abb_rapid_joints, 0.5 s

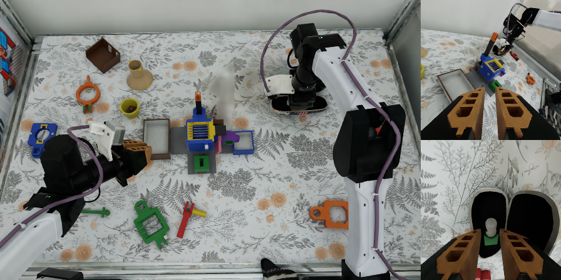R joints 8 140 124 -69 1 -84, 495 -239 40, 9 0 -100, 100 3 9, 28. L joints -8 69 25 16 42 -6, 303 150 150, 57 -75 -34, -62 -66 43, 13. Camera 5 -2 845, 42 0 -91, -1 -100 -1
T_ROB_R: MoveAbsJ [8.1,140.1,124.5,-68.7,1.2,-84.3], vmax, fine, tool0;
T_ROB_R: g_MoveTo 27.6;
T_ROB_L: MoveAbsJ [-8.2,69.1,25.3,15.6,42.0,-6.2], vmax, fine, tool0;
T_ROB_L: g_MoveTo 12.9;

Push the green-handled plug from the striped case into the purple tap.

T_ROB_R: MoveAbsJ [7.9,140.8,121.9,-65.4,0.7,-84.4], vmax, fine, tool0;
T_ROB_R: g_MoveTo 27.2;
T_ROB_L: g_MoveTo 12.8;
